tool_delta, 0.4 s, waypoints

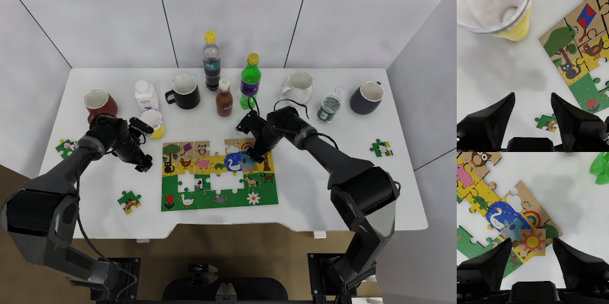R 101 802 358, -15 98 10, 58 1 81, 77. L -277 807 313, -1 100 0, 85 1 -53, 66. Camera 850, 0 92 40, 100 0 0

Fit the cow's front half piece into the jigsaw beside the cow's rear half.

R554475510491502539495 L466406498500501442501
